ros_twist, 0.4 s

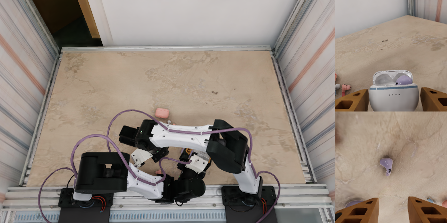R 171 31 64, 24 -14 -96, 82 56 12, 26. L 141 -116 116, 89 -41 -18, -44 -89 -15, 49. Camera -167 -7 962, 49 0 -87, -1 -100 -1

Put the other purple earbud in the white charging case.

right_twist: {linear: {x: 0.001, y: -0.001, z: 0.000}, angular: {x: 0.00, y: 0.00, z: 0.00}}
right_gripper: {position: 0.027}
left_twist: {linear: {x: 0.000, y: 0.000, z: 0.000}, angular: {x: 0.00, y: 0.00, z: 0.00}}
left_gripper: {position: 0.006}
